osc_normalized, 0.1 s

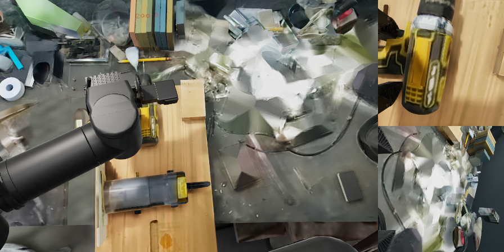R 257 -440 182, 73 31 -62, 37 -93 -2, 108. L 431 138 43, 0 9 -100, -100 -7 0, 64. Camera 168 25 824, 29 -6 -96, -20 -98 0

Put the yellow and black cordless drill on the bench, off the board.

[0.000, 0.000, 0.000, 0.000, 0.000, 0.000, -1.00, -0.004, 0.000, -0.002, 0.003, 0.002, -0.001, 0.58]
